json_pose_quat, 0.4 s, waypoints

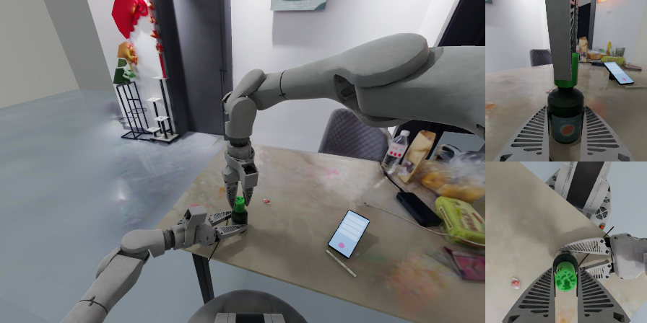R 365 38 132, 0 0 -100, -37 93 0, 42. L 364 42 46, 51 -82 -26, -85 -53 0, 63. Base. Camera -116 25 629, 83 0 -56, 1 -100 0
{"right": {"position": [0.365, 0.038, 0.132], "rotation": [0.000, 0.191, -0.982, -0.001], "gripper": 0.042}, "left": {"position": [0.364, 0.042, 0.046], "rotation": [0.295, 0.694, -0.386, 0.531], "gripper": 0.063}, "base": [0.000, 0.000, 0.000]}

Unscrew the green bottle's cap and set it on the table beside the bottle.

{"right": {"position": [0.342, 0.012, 0.145], "rotation": [0.007, 0.213, -0.977, -0.005], "gripper": 0.031}, "left": {"gripper": 0.045}}
